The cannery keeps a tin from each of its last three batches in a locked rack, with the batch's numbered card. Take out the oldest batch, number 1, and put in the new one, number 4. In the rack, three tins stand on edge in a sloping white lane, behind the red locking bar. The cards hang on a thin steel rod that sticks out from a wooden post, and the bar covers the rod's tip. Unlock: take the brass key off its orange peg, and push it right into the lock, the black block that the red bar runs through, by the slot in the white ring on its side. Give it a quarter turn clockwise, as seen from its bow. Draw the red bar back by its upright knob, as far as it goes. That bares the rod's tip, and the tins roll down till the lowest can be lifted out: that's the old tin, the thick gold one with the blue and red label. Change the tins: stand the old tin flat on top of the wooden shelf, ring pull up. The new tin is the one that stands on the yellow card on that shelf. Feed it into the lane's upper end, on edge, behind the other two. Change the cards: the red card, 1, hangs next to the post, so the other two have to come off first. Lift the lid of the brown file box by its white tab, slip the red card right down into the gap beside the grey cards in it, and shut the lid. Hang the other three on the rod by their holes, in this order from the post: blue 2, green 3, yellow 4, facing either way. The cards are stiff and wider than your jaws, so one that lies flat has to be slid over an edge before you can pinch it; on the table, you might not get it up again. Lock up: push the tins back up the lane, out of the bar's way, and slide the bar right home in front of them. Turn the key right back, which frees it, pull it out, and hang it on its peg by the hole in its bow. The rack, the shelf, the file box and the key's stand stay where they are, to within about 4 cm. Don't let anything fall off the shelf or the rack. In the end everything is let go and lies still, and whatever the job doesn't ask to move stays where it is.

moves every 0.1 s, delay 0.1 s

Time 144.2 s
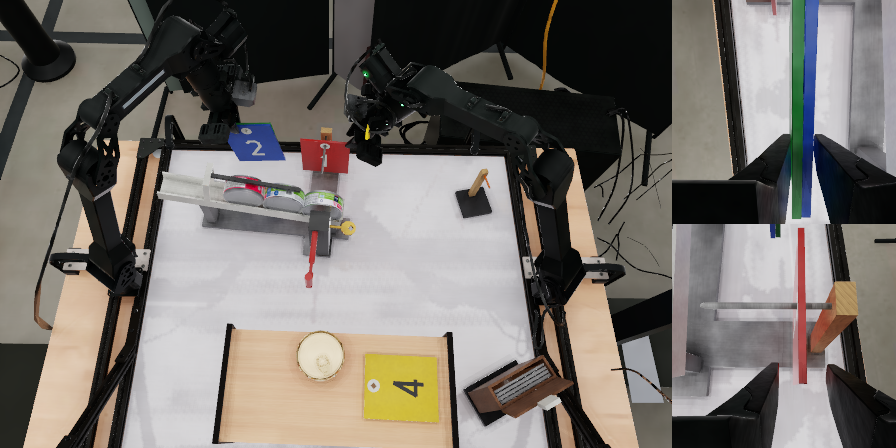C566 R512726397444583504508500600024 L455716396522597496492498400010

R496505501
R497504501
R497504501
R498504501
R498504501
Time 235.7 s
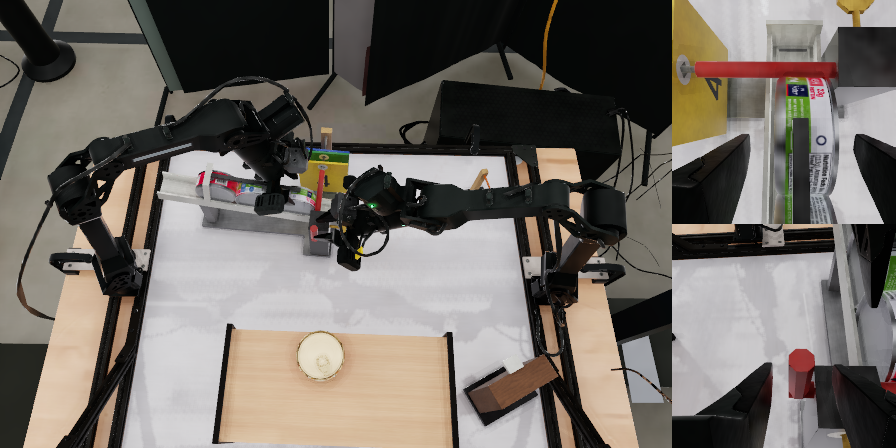C566 R497722343419559505507501600031 L485722364539592496493499400054

R512499503500493502500 L499485500
R513501505499491503500 L500484500
R512501504499490503500 L499484500
R508501503500493502500 L499490500
R507503504500492502500 L496492498
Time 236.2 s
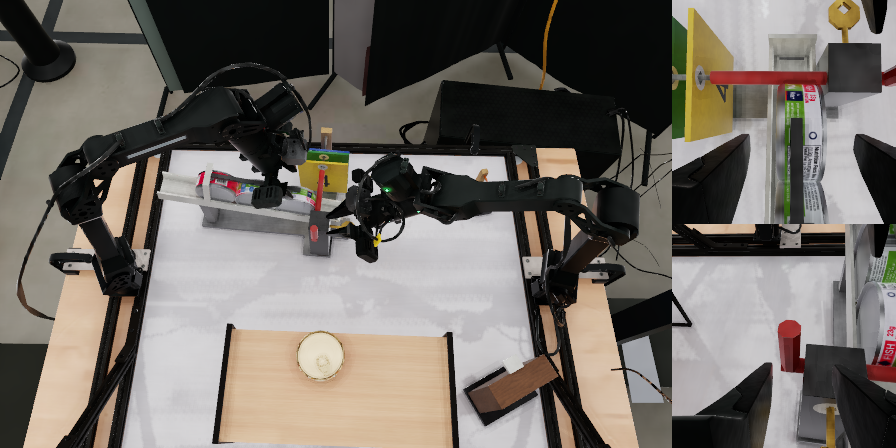C566 R503722345417555494495503600031 L485715364539592496493499400054

R508506505499489503500 L492493496
R509507507499487504500 L490491495
R509507506499486504505 L490491495
R510508506499486504505 L490491495
R510507507499487505505 L489491495
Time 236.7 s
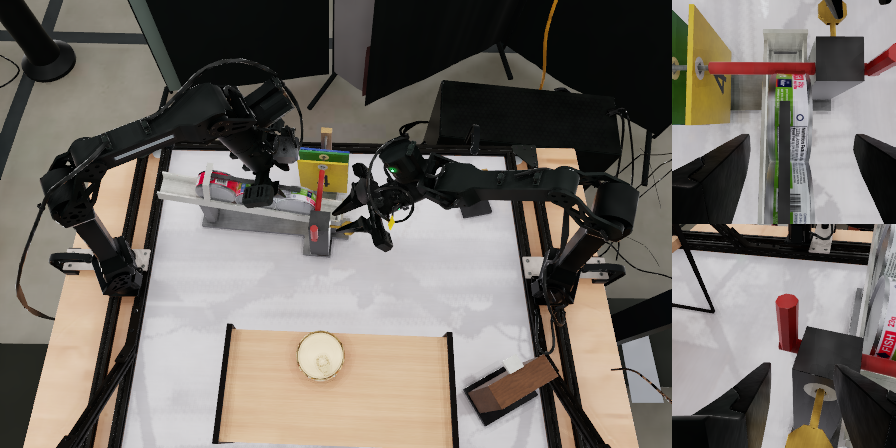C566 R506724348417550477475504597034 L481711362539592496493499400054

R511508506499487505500 L489491494
R511507506499488505500 L490491495
R507504504499493504500 L494494497
R506504503499494504500 L494494498
R507504503499492504500 L493494497
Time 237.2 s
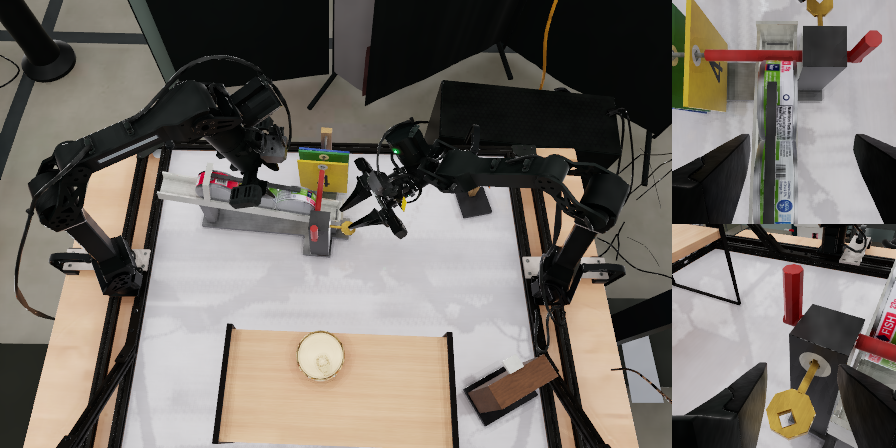C566 R511727351418542461458503591037 L476707360539592496493498400054

R508504504499493504500 L494494497
R506503503499493504505 L497497498
R506504503498494504505
R506503503499494505500
R506504503499495504500
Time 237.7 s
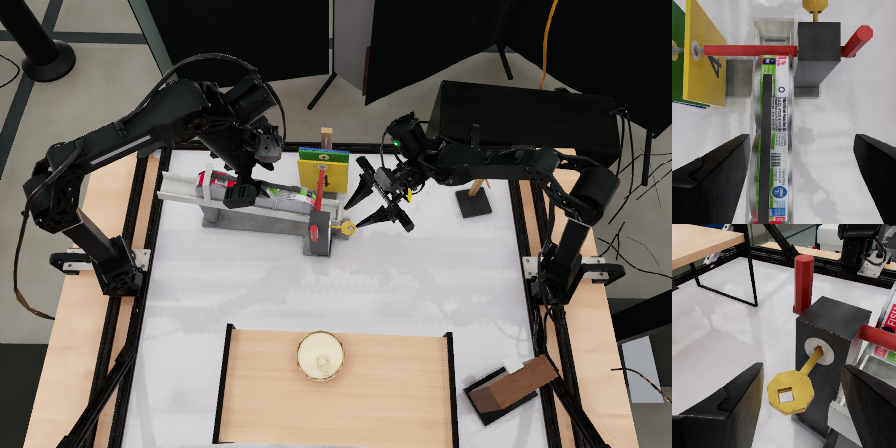C566 R514729352421535450448502585041 L475705359539592496493499400054

R505504502499495504500
R505503502499496503500
R503501502
R502501501500498502500
R502502501499497503500
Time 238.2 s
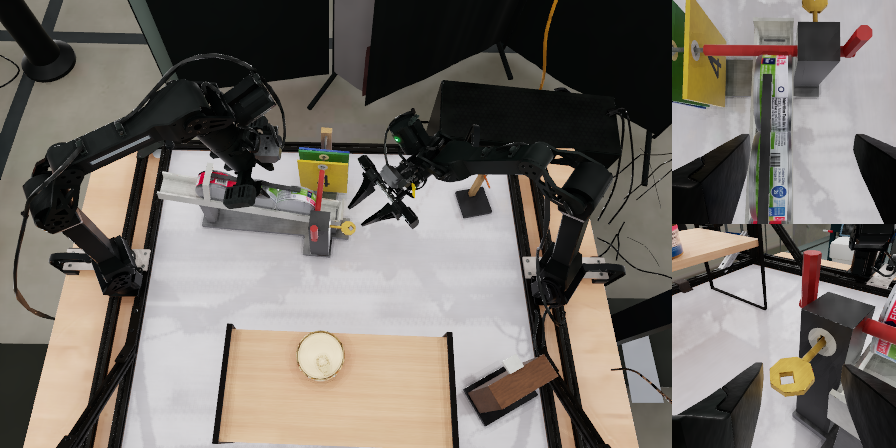C566 R516730353422530445442500582042 L474705359539592496493499400054

R503503502499497503500
R503502502499497503500
R504502502499497503500
R504503502499497504500
R503503501499497503500
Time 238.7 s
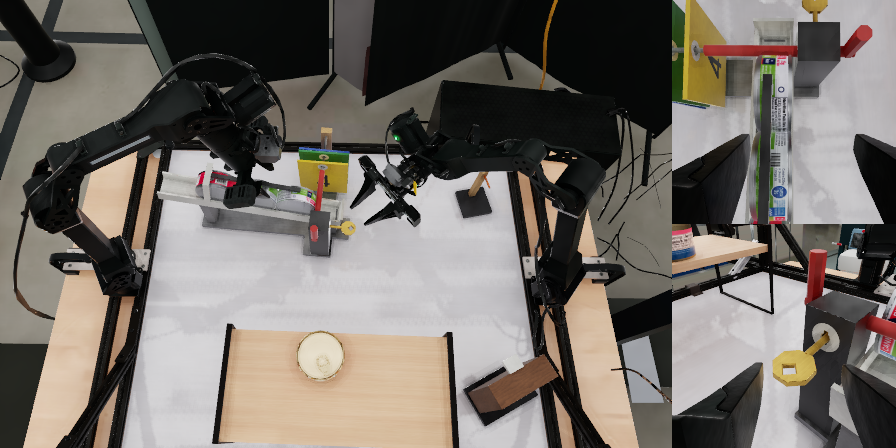C566 R518731354423524440438499579042 L474705359539592496493499400054

R503502502499497503500
R503502502499497503500
R503502501500498503500
R502501501500499502505
R502501501499499501500
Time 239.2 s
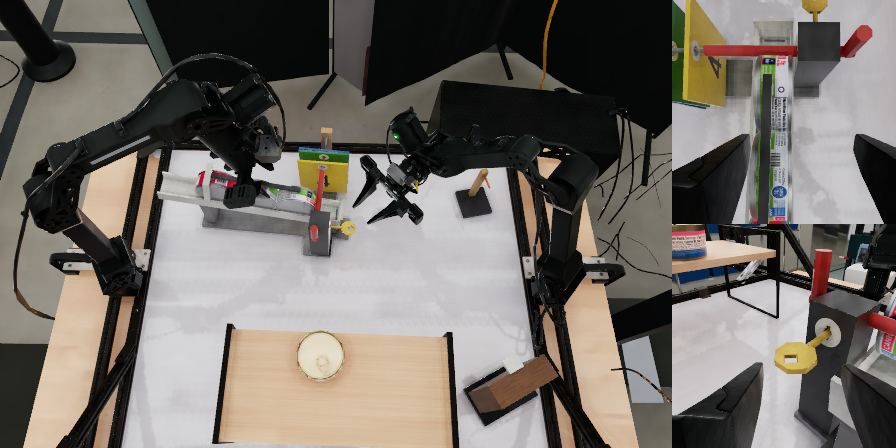C566 R519732355425520437435496576042 L475705359539592496493499400054

hold
hold
hold
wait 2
R497503497502499501500
R494505494503499502500
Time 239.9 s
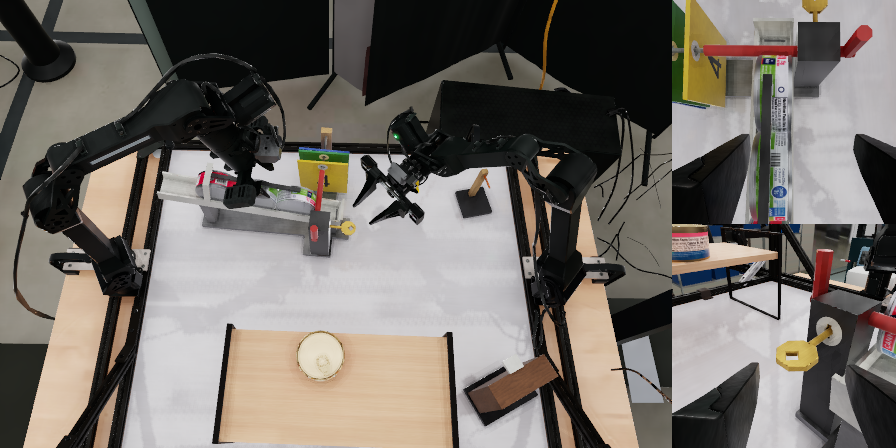C566 R519733355425519436435496576046 L475705359539592496493499400054

R496503496
R496503496
R496503496501500501500
R496504495
R496502496502499501500
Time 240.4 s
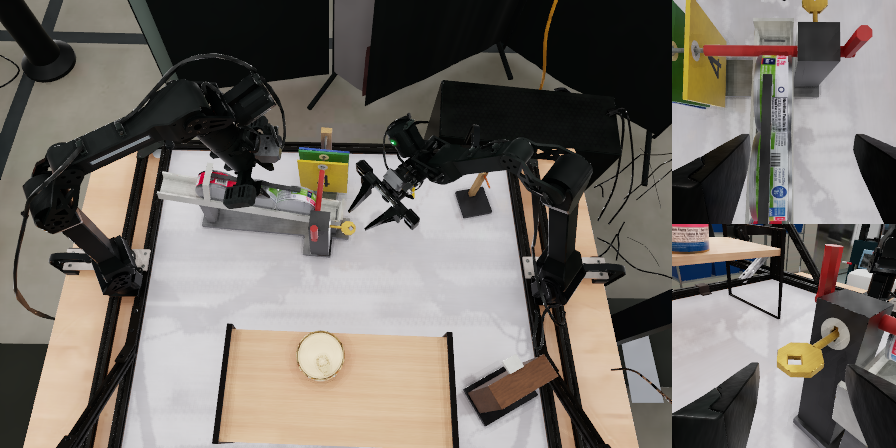C566 R517734353425519436434492575046 L475705359539592496493499400054

R495502496
R495501496
R496501497
R497501497
R497502497
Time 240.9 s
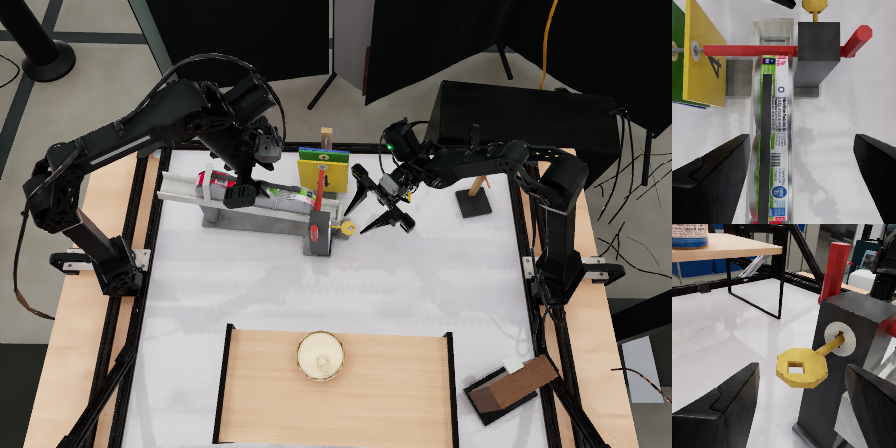C566 R515735351426519436433491574046 L475705359539592496493499400054

R497501497
R496501497
R497501498
R497501497500500500495
R497501497500500500495
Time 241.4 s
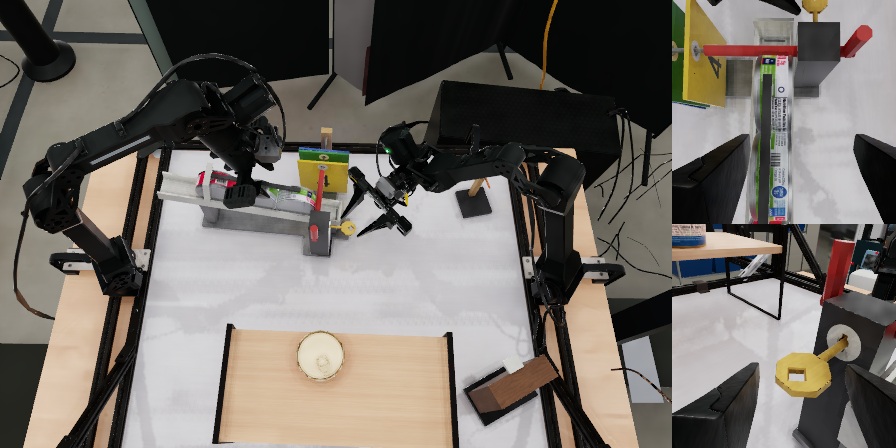C566 R513736350426519436433491574045 L475705359539592496493499400054

R497501497
R497501497
R497501497
R498501498
hold
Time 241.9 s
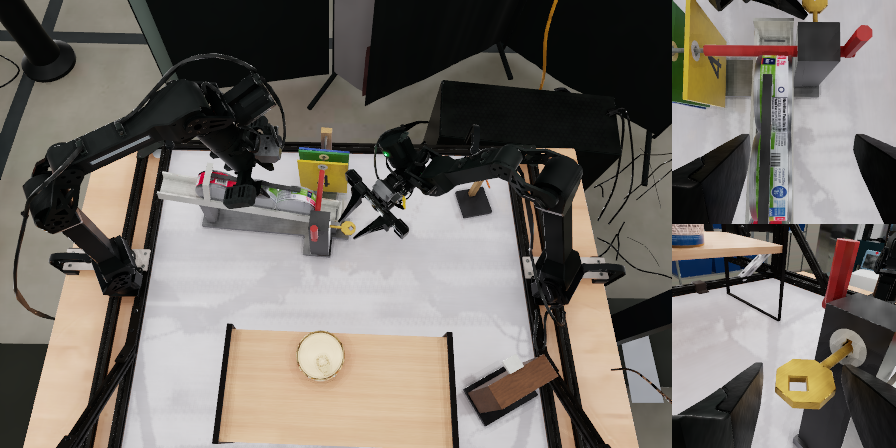C566 R512736348426519436433491574042 L475705359539592496493499400054

R501501500500500500460
R500500500500500500460
R500500501500500500471
R500500500500500500471
R500500501500500500471
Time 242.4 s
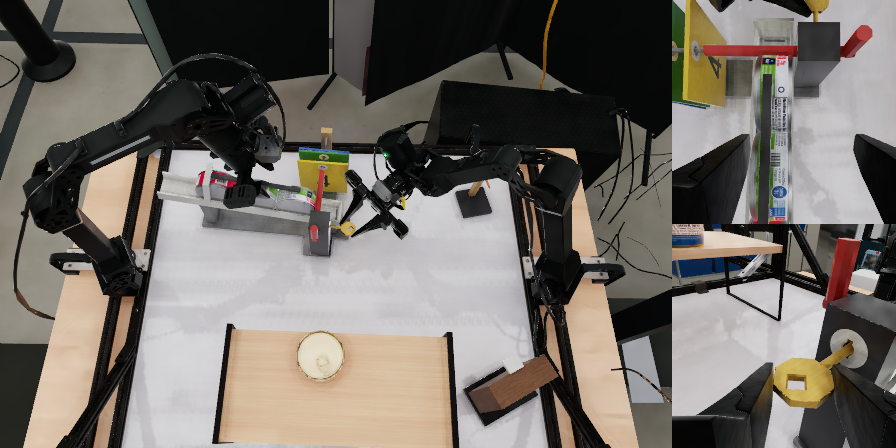C566 R512736348426519436433491574030 L475705359539592496493499400054

hold
hold
hold
hold
R501497500499500495490
R502495500498499489490
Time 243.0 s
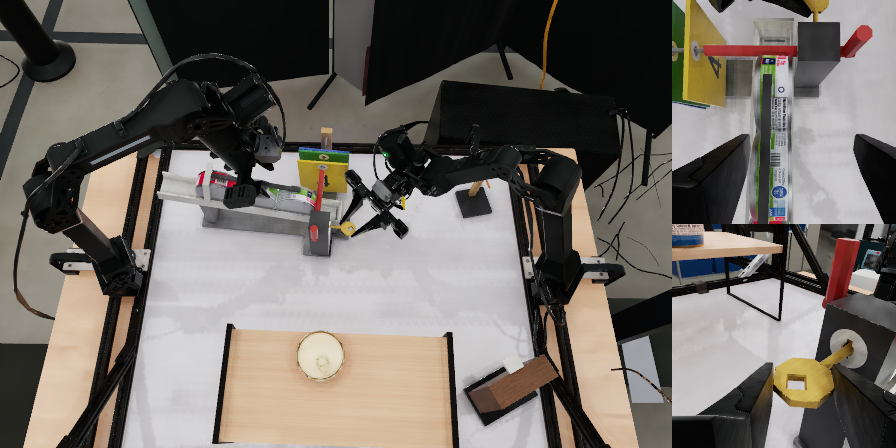C566 R512736348426520435433492574030 L475705359539592496493499400054

R501495501503499492490
R501499500508500497490
R500500500512500500490
R500500500512500499490
R500500501514500499490
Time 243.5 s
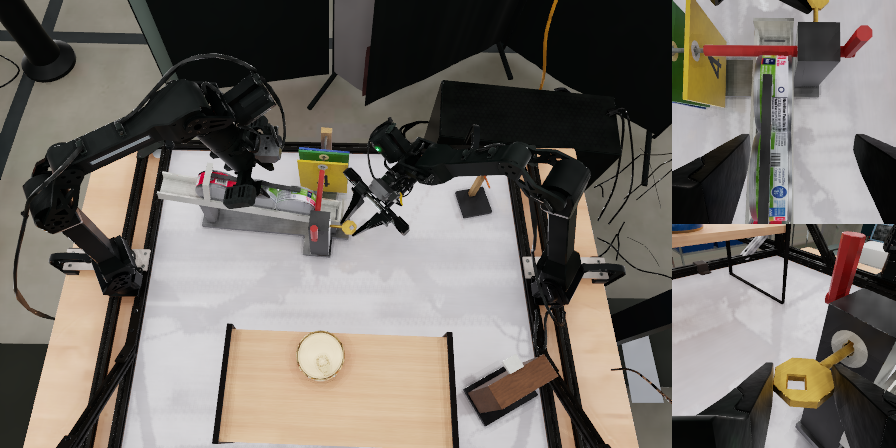C566 R512735348429533438432490572030 L475705359539592496493499400054

R500500501515501499490
R500500500516501499490
R500500500517500499490
R500500500518500498490
R500500501519501498490
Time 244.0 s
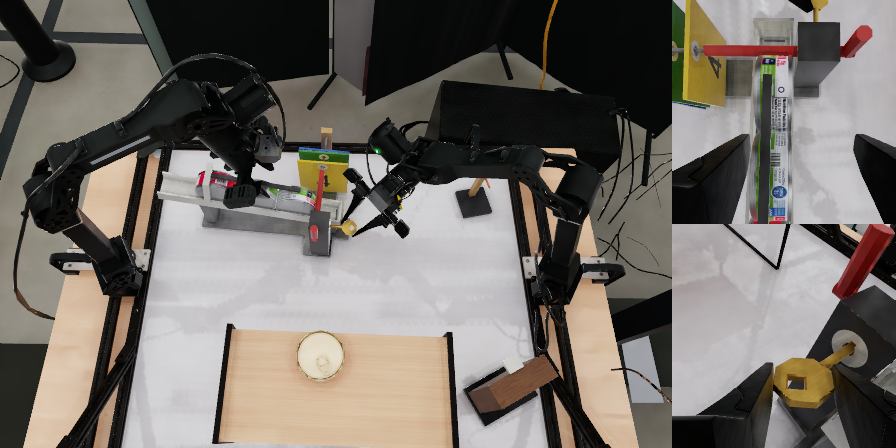C566 R512735349430550449431473567030 L475705359539592496493499400054

R500500501519501499490
R500501501519500499490
R500500501520500499490
R500500501520501498490
R500500501519501498490
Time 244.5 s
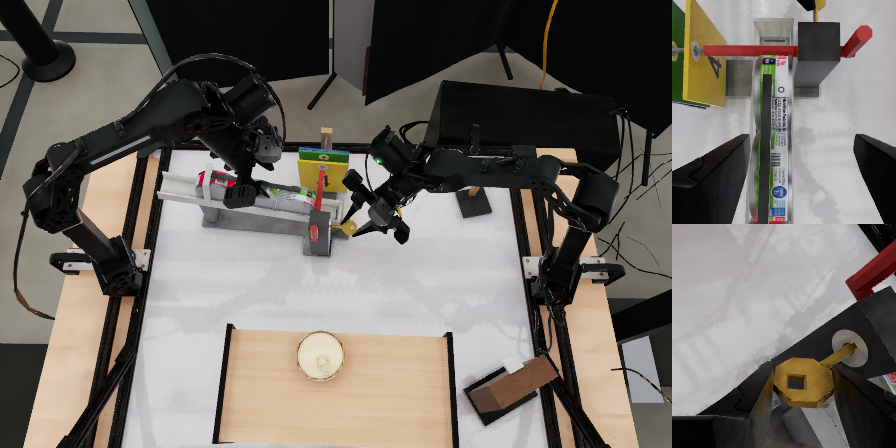C566 R512736349432566468430454554030 L475705359539592496493499400054

R500499500519500499490
R500500500520500499490
R500500501520501499490
R500499501519501498490
R500499501519501498490
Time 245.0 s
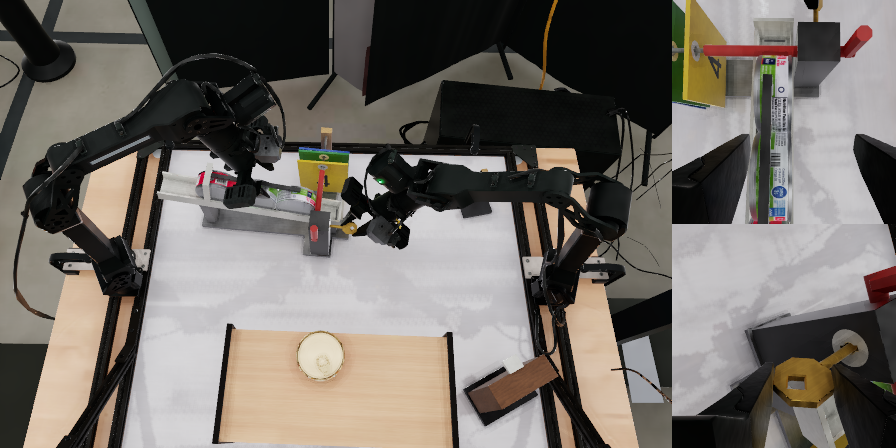C566 R512736349434574493429440536030 L475705359539592496493499400054

R500500501519500499490
R500499501519500499490
R500499500519501499490
R500500501520501498490
R500499501520500499490
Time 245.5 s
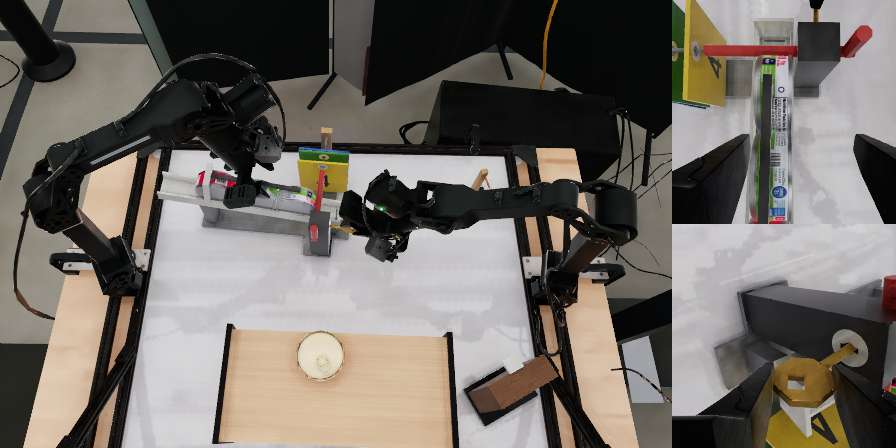C566 R512736350436575518427433515030 L475705359539592496493499400054

R501499501519500499490
R501500501512501499490
R500499500504501500490
R500499499497500501490
R500499499495499501490
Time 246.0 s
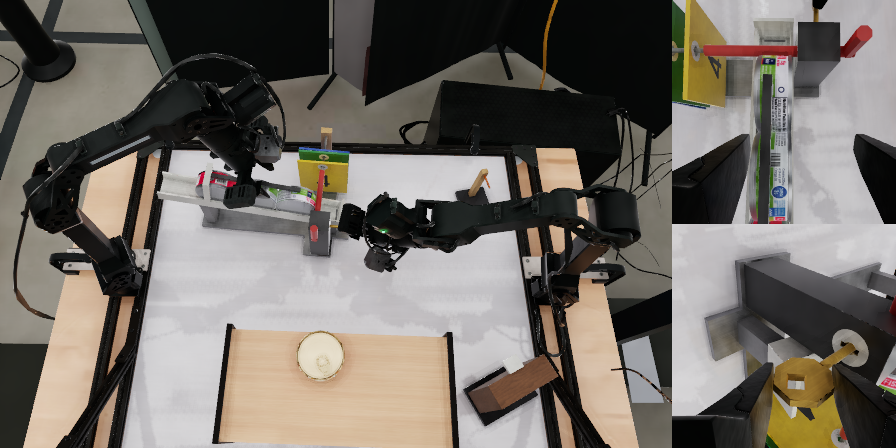C566 R513736350437570533426433501030 L475705359539592496493499400054

R500499500496499500490
hold
hold
hold
hold
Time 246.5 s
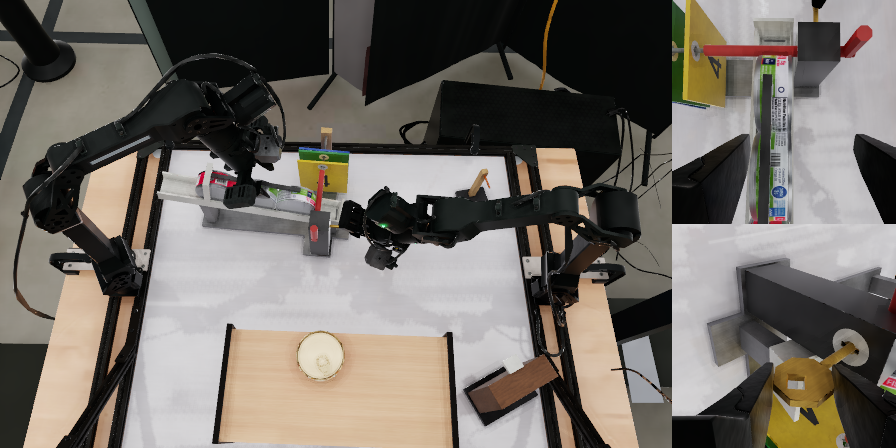C566 R513736350437572529426433503030 L475705359539592496493499400054

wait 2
R499499499
R499499499499500501490
R502500499
R504500499
R505500498
R504501499
R504500499
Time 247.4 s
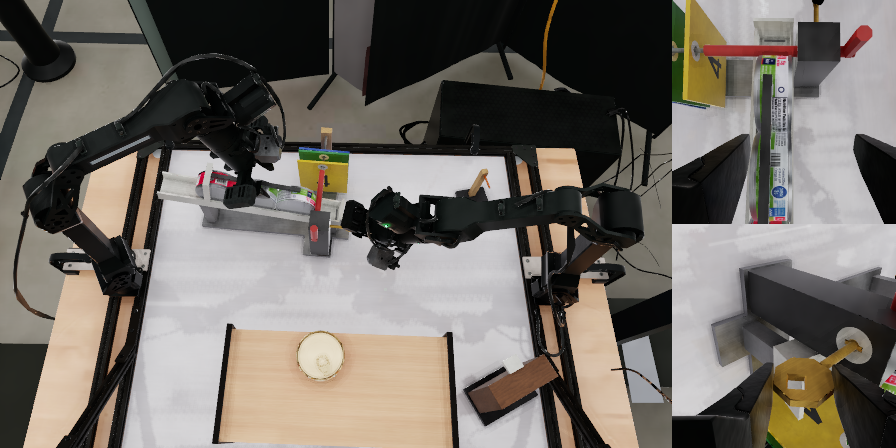C566 R514736350436572528426433504030 L475705359539592496493499400054

R504500499
R505500499
R504501500
R504500500
R505500499
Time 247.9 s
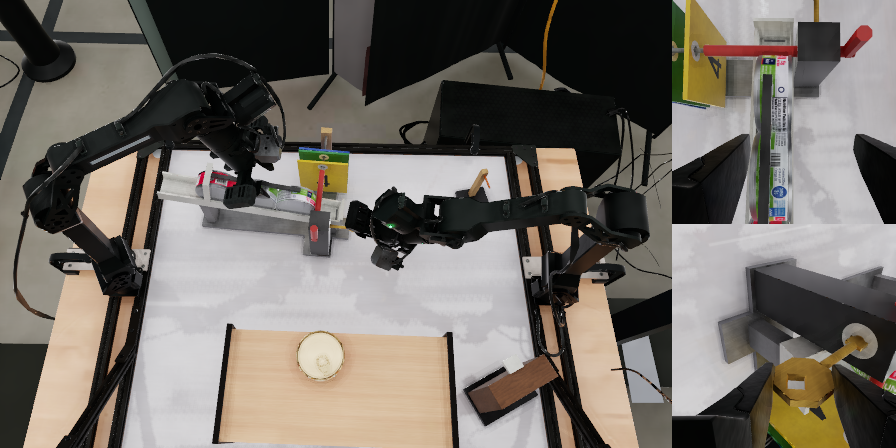C566 R516736350436571528426432504030 L475705359539592496493499400054

R506500499
R504501499
R504501499
R504500499
R506501499
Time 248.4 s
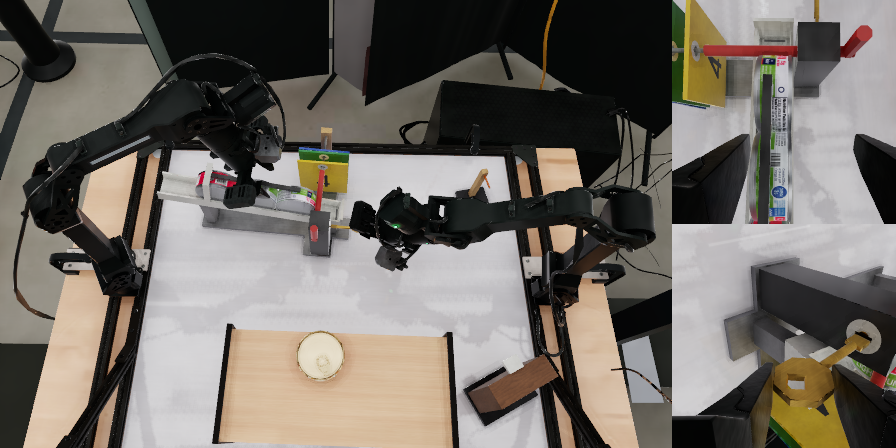C566 R518735350436571528427432504030 L475705359539592496493499400054

R504501500
R503501500
hold
hold
hold
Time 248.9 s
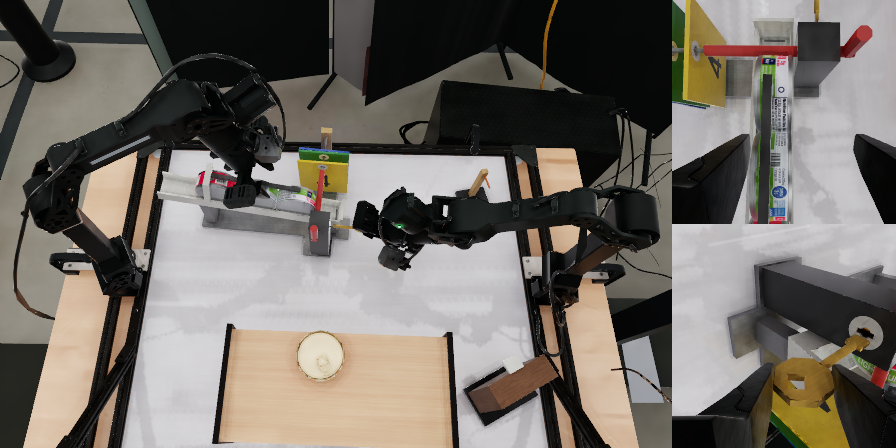C566 R519735350436571528427432504030 L475705359539592496493499400054

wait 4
R505500500
R510499498
R513499500497502499490
R514499501494505499490
R515499502493507499490
R515500502493506499490
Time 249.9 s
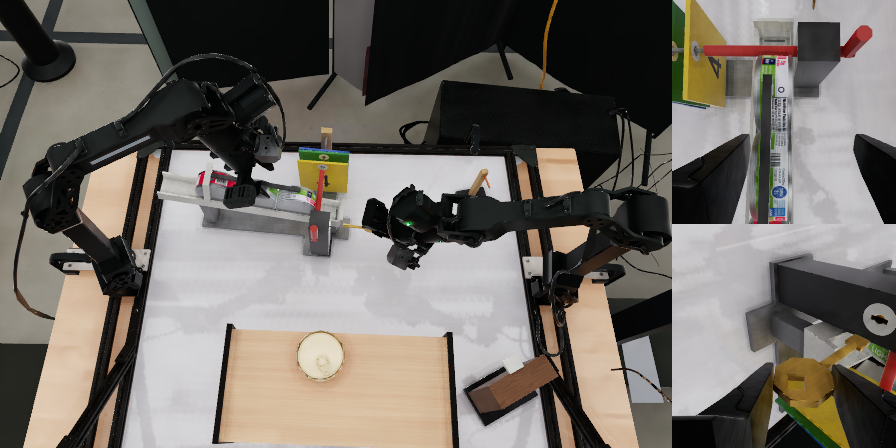C566 R524735350438573527426433510030 L475705359539592496493499400054

R514500502491507498490
R515500503490509498490
R514500502490509499490
R513501503490509499490
R513501503489510498490
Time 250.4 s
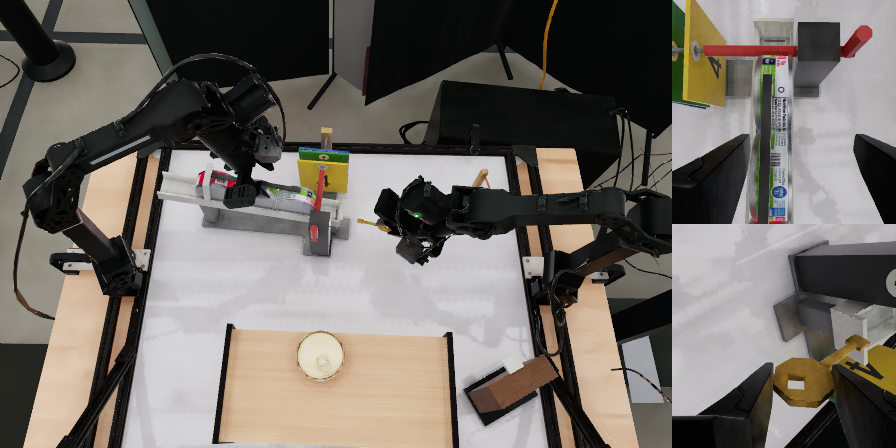C566 R532735351443579524427438531030 L475705359539592496493499400054

R514500503488511498490
R514500503487511499490
R514500503487510499490
R514500503487511498490
R514500503488511498490
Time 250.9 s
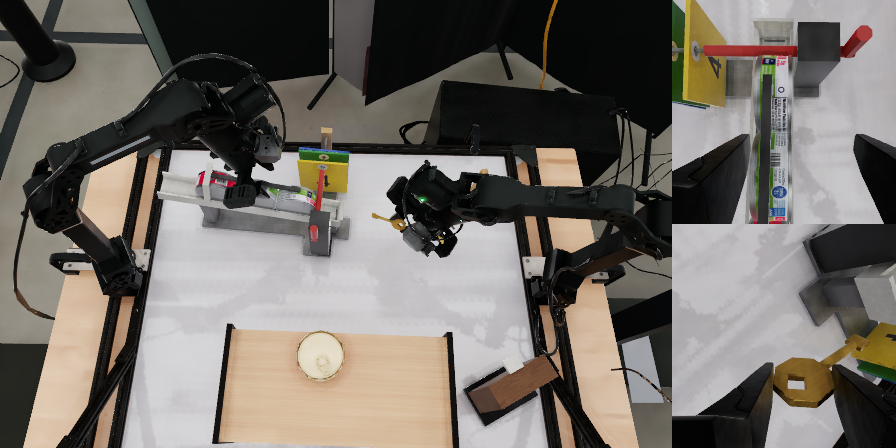C566 R539735352450585517434450556030 L475705359539592496493499400054

R514500503488511498490
R514500503487511498490
R514500503487511499490
R514499503488511499490
R514499503488511498490
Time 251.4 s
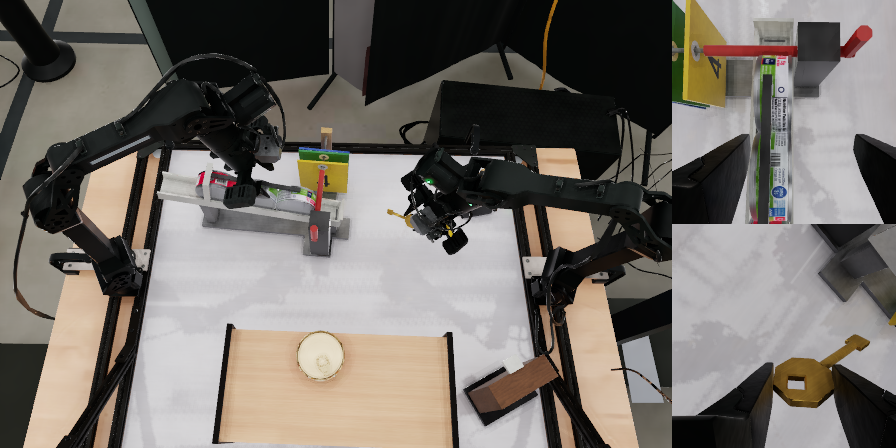C566 R546735354455589508446466577030 L475705359539592496493499400054

R514499502488511498490
R515499502489512498490
R514499502489512498490
R514499502489512499490
R514498501489511499490
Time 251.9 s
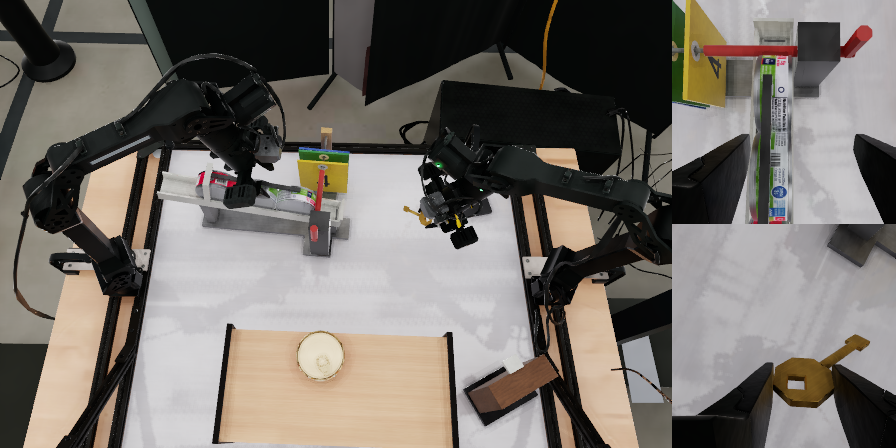C566 R553734355459591499462485591030 L475705359539592496493499400054

R515499501489511498490
R512499501490510498490
R512498501491510499490
R513498500491511499490
R512498500491510499490
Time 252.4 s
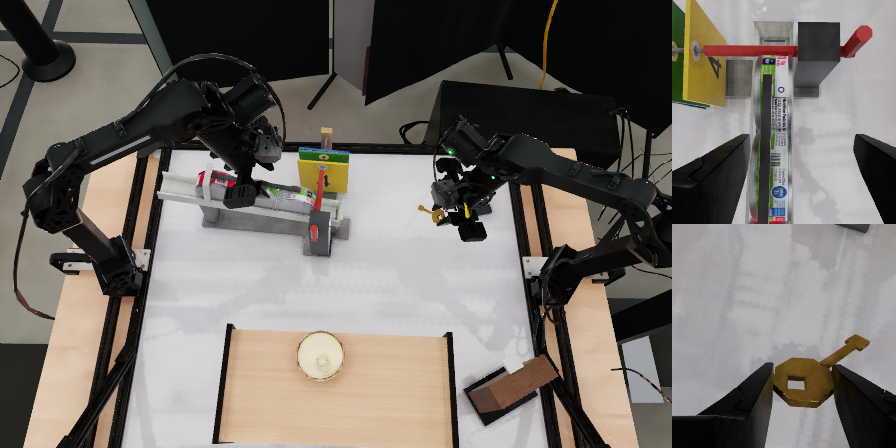C566 R560733355460591490480502598030 L475705359539592496493499400054

R512498500491510498490
R514498500490511498490
R514499501489512498490
R514499501489513498490
R514499502489513498490
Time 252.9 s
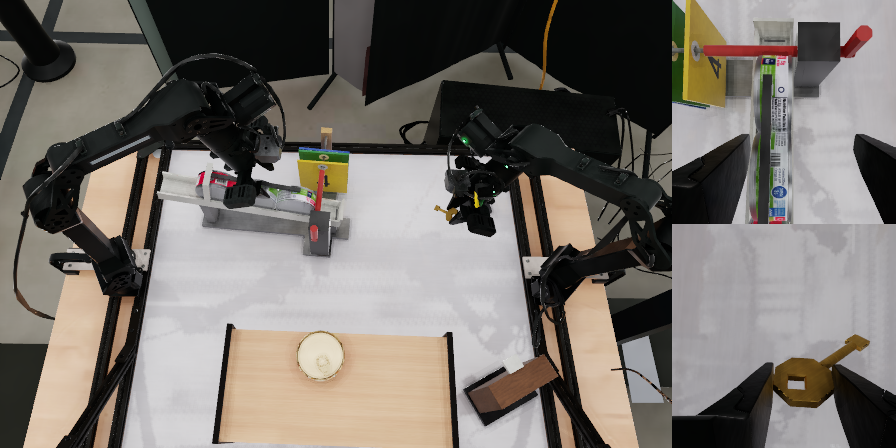C566 R567732356461590483500519598030 L475705359539592496493499400054

R514500503488513498490
R514501503488513499490
R514501503487513499490
R513501503487513498490
R513502504487513498490
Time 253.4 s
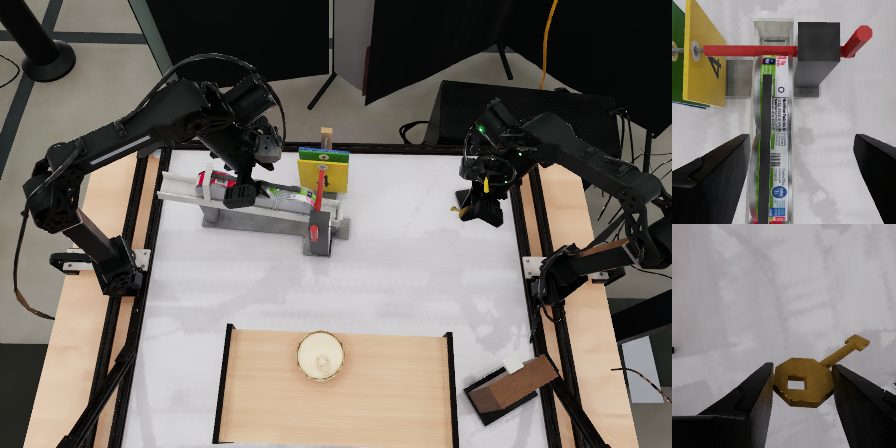C566 R574732357458587474523538590030 L475705359539592496493499400054

R512502505487513499490
R513503505486514499490
R513503505487514499490
R512503505487513498490
R512504506486513499490
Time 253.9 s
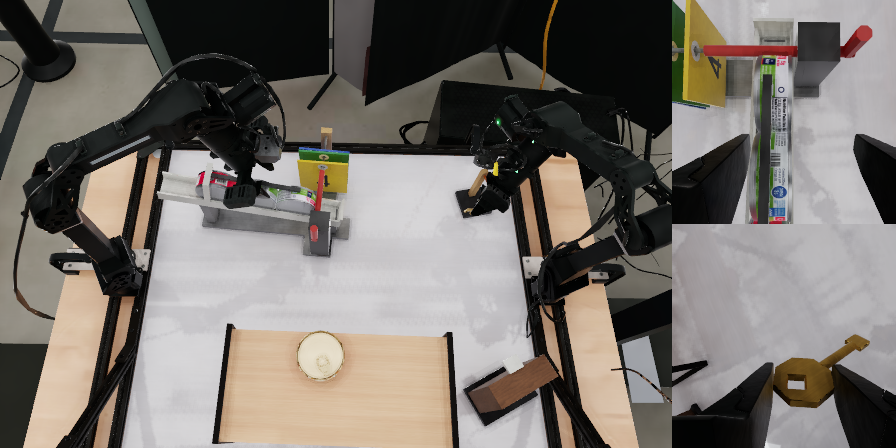C566 R580733360453581465543555571030 L475705359539592496493499400054

R512504506486514499490
R511503507487514499490
R510503506488512499490
R507503504492508499490
R506503504493507500490
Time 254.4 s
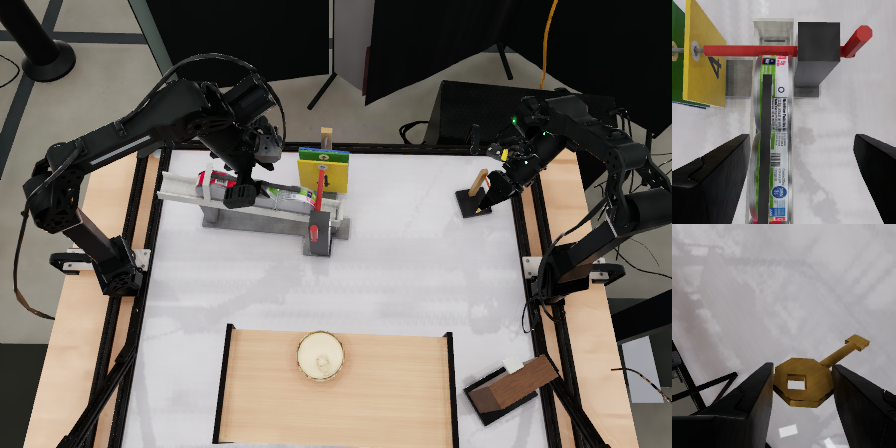C566 R585735363446574459558567546030 L475705359539592496493499400054

R506503505492507499490
R507502506492508499490
R505502506493507500490
R505503505494506500490
R504503505495506500490
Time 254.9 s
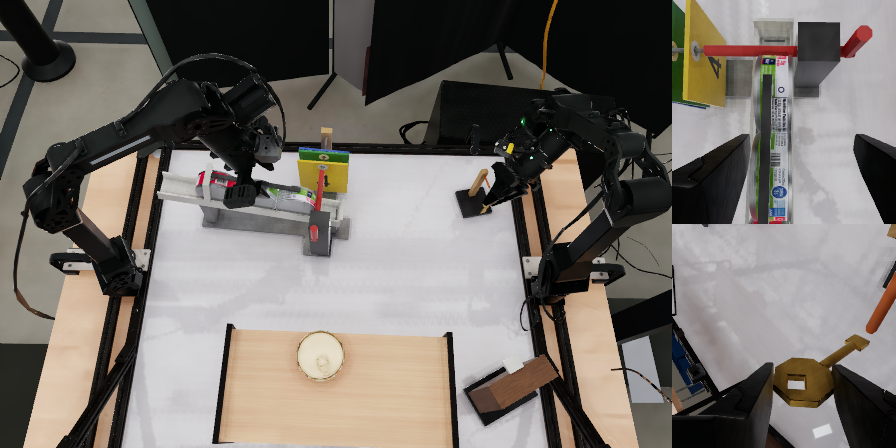C566 R588736365442569457563572531030 L475705359539592496493499400054

R503502505495505499490
R503502504495504499490
R503502504496504500490
R502502503498503500490
R501502503
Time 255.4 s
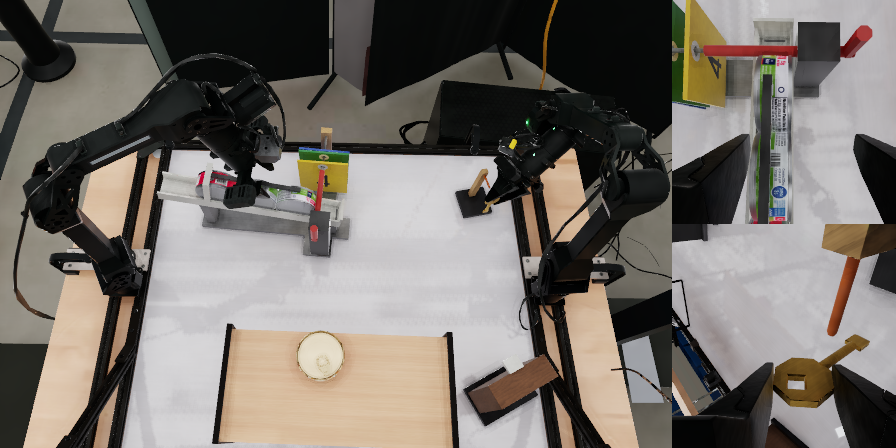C566 R590738367439567457565573520030 L475705359539592496493499400054

R501502503498502500490
R501502504498502500490
R501502505498502500490
R501502505498502500490
R501502505498502500490
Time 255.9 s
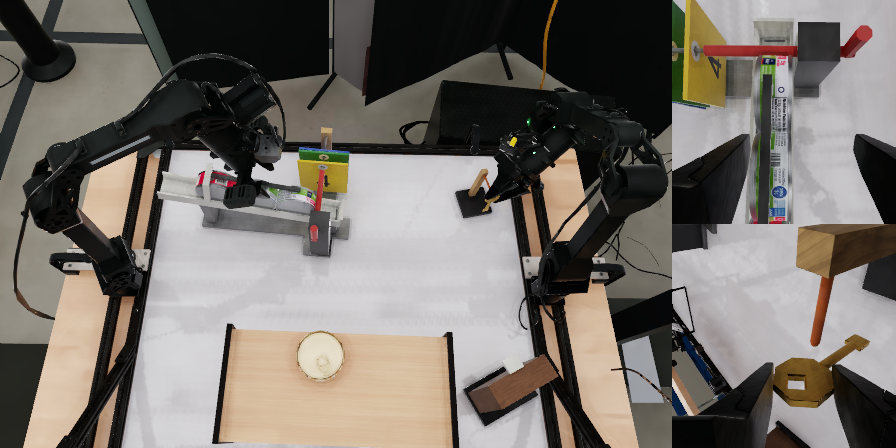C566 R590739369438565457566573516030 L475705359539592496493499400054

R501502505498502500490
R501502504498502500490
R501502504498502500490
R500501502
hold
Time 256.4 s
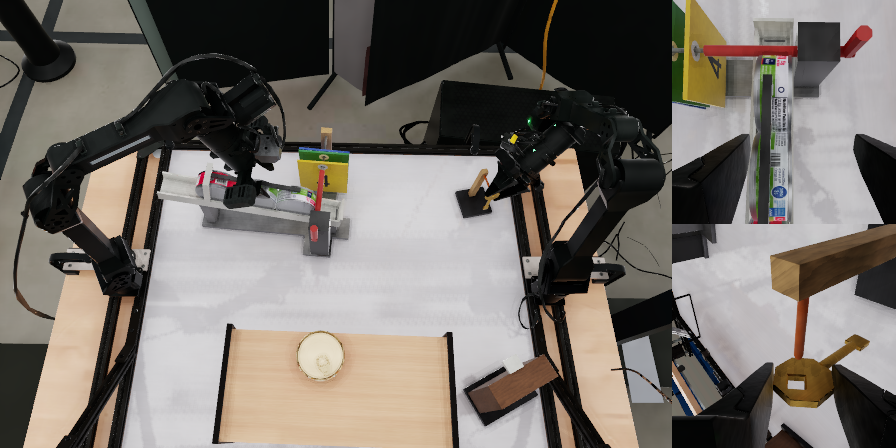C566 R591740371436564457567574512030 L475705359539592496493499400054

hold
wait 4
R499501502
R499501504
R498501505
R498501504
